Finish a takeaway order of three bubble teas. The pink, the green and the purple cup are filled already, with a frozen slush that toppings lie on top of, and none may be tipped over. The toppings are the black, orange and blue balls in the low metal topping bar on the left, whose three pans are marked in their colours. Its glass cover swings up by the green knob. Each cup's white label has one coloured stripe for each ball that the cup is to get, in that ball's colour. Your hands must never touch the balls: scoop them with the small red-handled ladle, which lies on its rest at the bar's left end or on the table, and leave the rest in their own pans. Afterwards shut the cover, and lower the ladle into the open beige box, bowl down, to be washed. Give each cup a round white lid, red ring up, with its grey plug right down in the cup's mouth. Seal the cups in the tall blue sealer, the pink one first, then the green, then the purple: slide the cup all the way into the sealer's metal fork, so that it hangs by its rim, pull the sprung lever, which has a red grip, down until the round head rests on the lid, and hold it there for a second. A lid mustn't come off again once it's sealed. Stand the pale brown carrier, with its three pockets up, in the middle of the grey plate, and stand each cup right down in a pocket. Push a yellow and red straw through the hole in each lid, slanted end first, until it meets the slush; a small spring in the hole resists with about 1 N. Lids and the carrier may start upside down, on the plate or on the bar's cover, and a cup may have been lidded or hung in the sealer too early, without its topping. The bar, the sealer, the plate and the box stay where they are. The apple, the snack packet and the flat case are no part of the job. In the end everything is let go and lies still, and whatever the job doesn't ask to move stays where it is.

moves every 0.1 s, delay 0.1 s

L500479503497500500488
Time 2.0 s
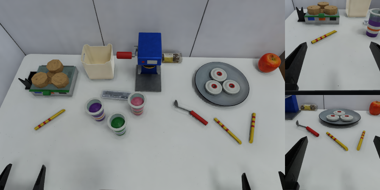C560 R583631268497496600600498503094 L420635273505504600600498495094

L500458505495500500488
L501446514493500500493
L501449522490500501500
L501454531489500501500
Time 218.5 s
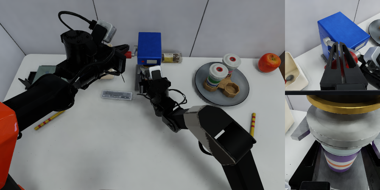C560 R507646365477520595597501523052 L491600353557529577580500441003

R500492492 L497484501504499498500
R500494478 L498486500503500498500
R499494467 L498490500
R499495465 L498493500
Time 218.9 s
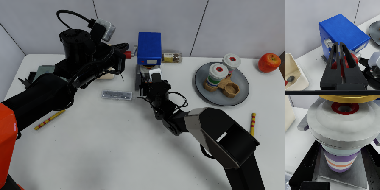C560 R507645358478521595597500522052 L491598354557528578581500441003

R499495470 L500496499
R500494476 L500497500
R499488487 L500498500
R499482493502500502490
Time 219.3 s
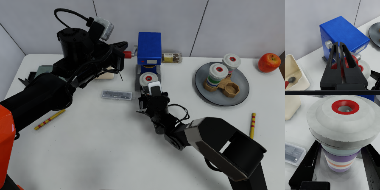C560 R507648349478524594597498523052 L491597354557527578581500441003

R500479495502500503490
R500477494503500503490
R499479495503500503490
R499482496502500502490
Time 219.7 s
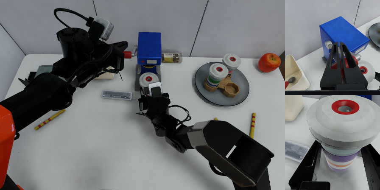C560 R507644346477524594597499523052 L491597354557527578581500441003

R500483496
R500481496502500503490
R499481496503500503490
R499484498503500502490
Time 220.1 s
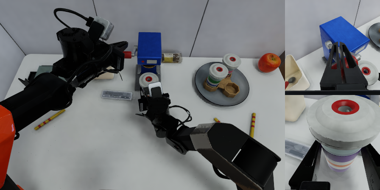C560 R507642345477524594597499524052 L491597354557527578581500441003

R499488499502500502490
R500489500502500502490
R500488500502500503490
R500488501502500503490
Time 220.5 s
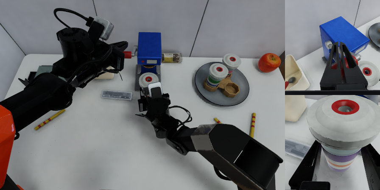C560 R507641344477524594597498524052 L491597354557527578581500441003

R500488501503500502490
R500491501502500502490
R500495501
R500497501
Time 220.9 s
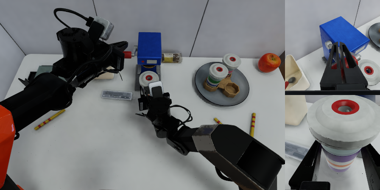C560 R507639344477522595597500524052 L491597354557527578581500441003

hold
hold
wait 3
R511497494 L489497495498501502529
R523494488 L477493490495501504529
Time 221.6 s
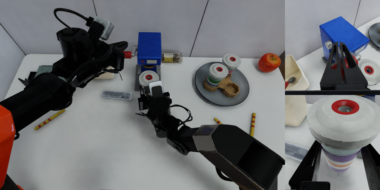C560 R507638344476522595597500524052 L490598353558529576580500440015

R531492485500499500490 L467486487495501505517
R533493485 L465481486495501505500
R535495486 L464482486495501506500
R535497488500499499490 L465483486495501506500
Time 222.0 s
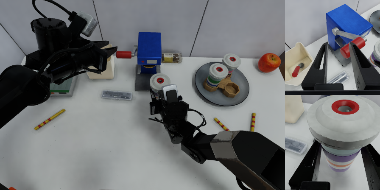C560 R519635338475522594597501526052 L477593348557540572578501438031

R537498492 L465487487494500506500
R538499495500499500490 L464491487493501506500
R539500499 L465501487492501506500
R540501502500500499490 L465509489492501507500
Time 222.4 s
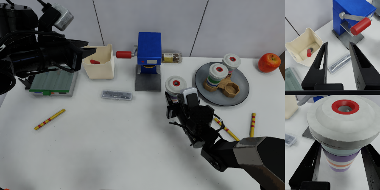C560 R532633335471521594596501529052 L464590342555551566576502435031

R539502503499499499490 L470520490492501507500
R539502504 L473525492492500506500
R539502505500500500490 L476532491491501506500
R539502504 L477532491492501506500
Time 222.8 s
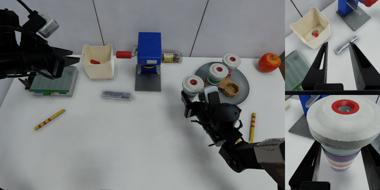C560 R546633336469521592595500532052 L453599339551563559574503433031

R539503504500500500490 L477532490492501506500
R539501504 L478531489492501506500
R539501504500500500490 L478531490492501506500
R539502504500499499490 L478532490492501506500
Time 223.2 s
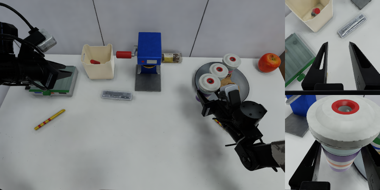C560 R558633337467521592594501534052 L445609336546571553572504431031

R539502504 L478532490491501506500
R539503504499500500490 L477533490491501506500
R538502507 L477533491491501506500
R539501510500500500490 L477535490491501506500
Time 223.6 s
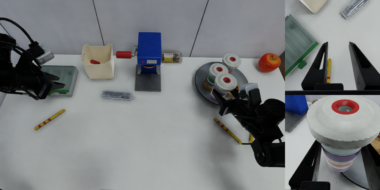C560 R571633338464521591593500537052 L437620332541579545570504429031

R536503515 L478535491491501506500
R534504518499500500490 L478535490491501506500
R529504523 L478534490491501506500
R525503527499499500490 L478533490491501506500
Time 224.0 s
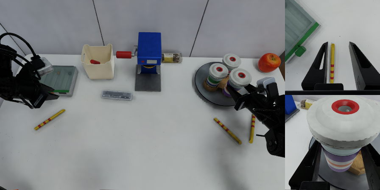C560 R586633345462521590592500538052 L427634328534588534568503426031

R515503518 L486522494494500503500
R511506513 L489520495494500503500
R507509510 L488520495495501504500
R507511510 L488521495495501503500
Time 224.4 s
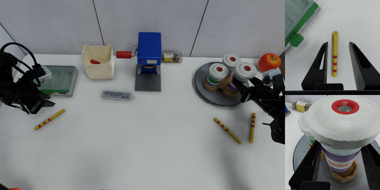C560 R590634351461521590592500539052 L422641326529591528567502426031

R506509507 L491517496496500502500
R504504504 L494515498497500502500
R502502502 L497513498
R501502500 L498512499
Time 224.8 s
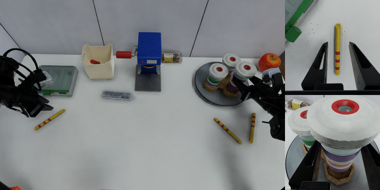C560 R591635353462521590592500539052 L419646325527593526567501425031

R501503500 L498511499497500501500
R501503500 L498511499
R501503500 L499512499
R501503500 L499511499
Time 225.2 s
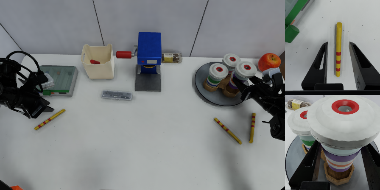C560 R592636353461521590592500539052 L419649325526593524567501425031

L499508498
L499505499
L499503499
L499503499
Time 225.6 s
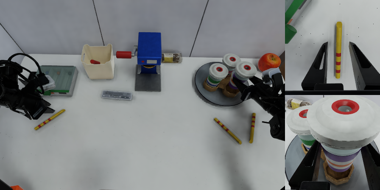C560 R592636353461521590592500539052 L418650325526593524567500425031

L500503500
L500503500
L500502500
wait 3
R500502498
R499505496
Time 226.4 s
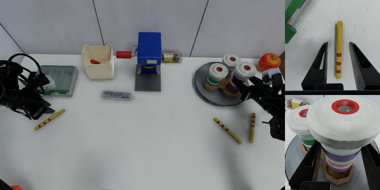C560 R592636353461521590592500539052 L418651325526594523567500425031

R500506496
R500507497
R500507498
R500506499
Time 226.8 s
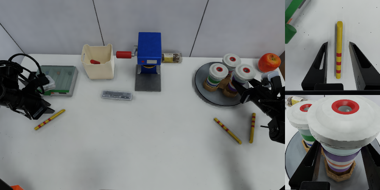C560 R592639352461521590592500539052 L418651325526594523567500425031

R500507499
R500507500
R500507500
R500508500
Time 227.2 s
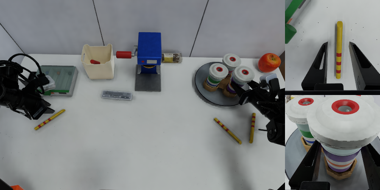C560 R592641351461521590592500539052 L418651325526594523567500425031

R500508500
R500508499
R500508499
R500508500
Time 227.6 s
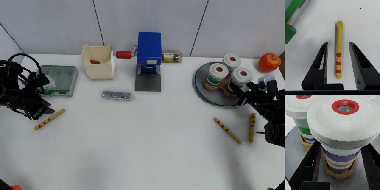C560 R592643352461521590592499539052 L418651325526594523567500425031

R500508500
R499509499
R499509499
R499508499
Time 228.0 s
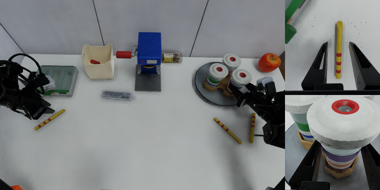C560 R592645352462520590592499539052 L418651325526594523567500425031

R499509499
R499510499
R499510500
R499510499
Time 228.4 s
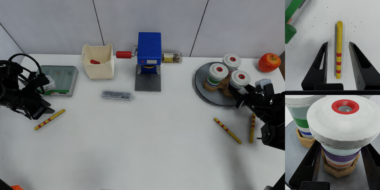C560 R592647352462520590592499540052 L418651325526594523567500425031

R499511499
R499513499
R500500500500500500490
R500500500
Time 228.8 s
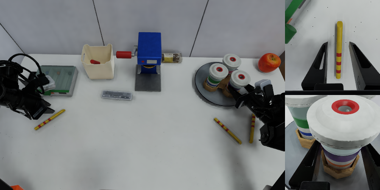C560 R592647352461517590592497540052 L418651325526594523567500425031

R500502500
R500504499
R500504499499500500514
R500504499499500500510
R500504500498500501508
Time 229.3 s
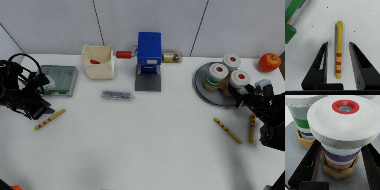C560 R592647352461517590592496540062 L418651325526594523567500425031

R500504500
R500503500
hold
R504497491
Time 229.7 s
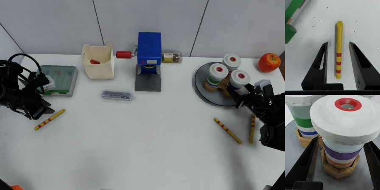C560 R592647352461518590592497540062 L418651325526594523567500425031

R508494483
R510489478
R510485478
R508484481
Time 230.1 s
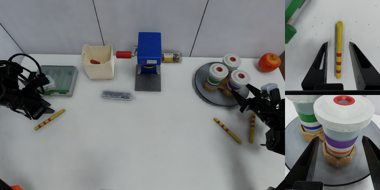C560 R595644345461518590591498540062 L418651325526594523567500425031

R508484483
R505492487493503499470
R503499489487507499470
R502499491484508500482
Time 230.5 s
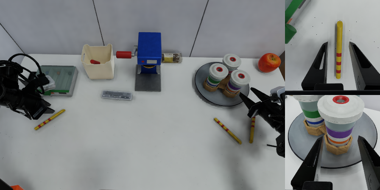C560 R598642339466528590594502535035 L418651325526594523567500425031

R501498491483507500500
R502498492483506499500
R502497492484506499500
R503498492483507499500
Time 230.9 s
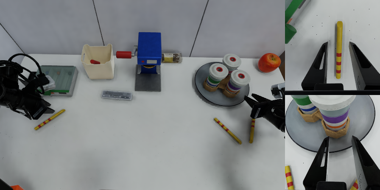C560 R600644335476550583597510523032 L418651325526594523567500425031

R503499492483507499500
R502498492483507500500
R502499492483507500500
R502498493483507500500
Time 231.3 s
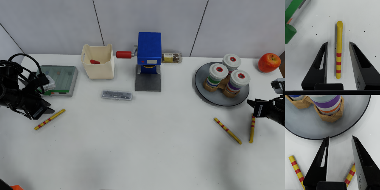C560 R602645330485571569599513508032 L418651325526594523567500425031

R503499493483507500500
R503500493482506500500
R502503492482507500500
R503502493482507499500
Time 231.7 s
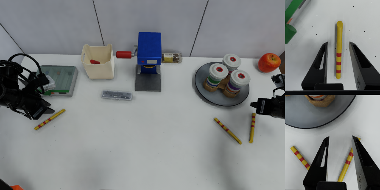C560 R604645326491586551599514493032 L418651325526594523567500425031

R502502492482506500500
R503502493482507500500
R503502493482507500500
R503502493482507500500
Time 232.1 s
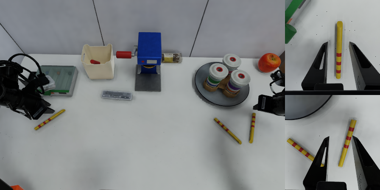C560 R606646322495595530597511481032 L418651325526594523567500425031

R503503493482507500500
R503503493482507500500
R503503493482507499500
R501502497489503499500
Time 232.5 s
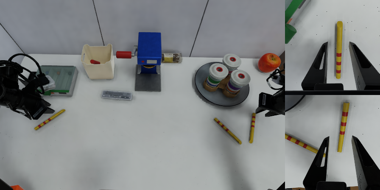C560 R608647317497600502594504466032 L418651325526594523567500425031

R499504500495501500500
R499506499497501500500
R499507498496501500500
R499508498496501500500
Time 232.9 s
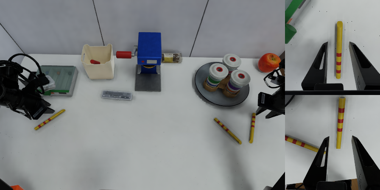C560 R608649317497600496593502464032 L418651325526594523567500425031

R500509498496501500500
R499506499497501500500
R499503499
R499502499
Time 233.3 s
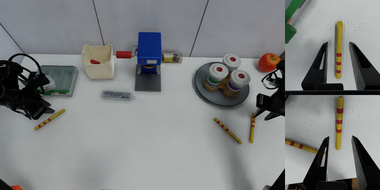C560 R608651316496600493593501462032 L418651325526594523567500425031

hold
hold
R499512499
R498524497
R497528495
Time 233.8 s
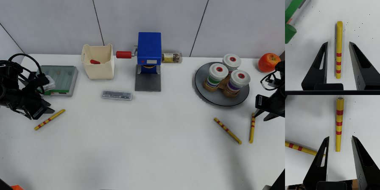C560 R608656316496600493593501462032 L418651325526594523567500425031

R497527494
R498520496
R498514497
R499506499
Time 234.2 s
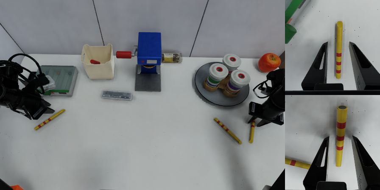C560 R608663315496600492593500462032 L418651325526594523567500425031

R499504499
R499504499499499500468
R499504499499499500468
R500504499499500500483
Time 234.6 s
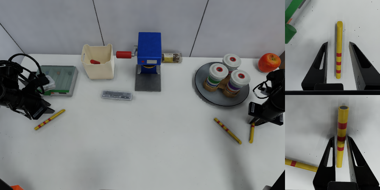C560 R607663315496600493593501462010 L418651325526594523567500425031

R500504499499500500490
R500504498499500500490
R500503499499500500490
R500485499
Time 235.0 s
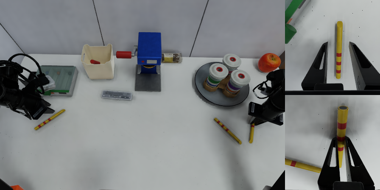C560 R607663315496600493593501462010 L418651325526594523567500425031

R500467499
R500473503
R501487504
R500496501
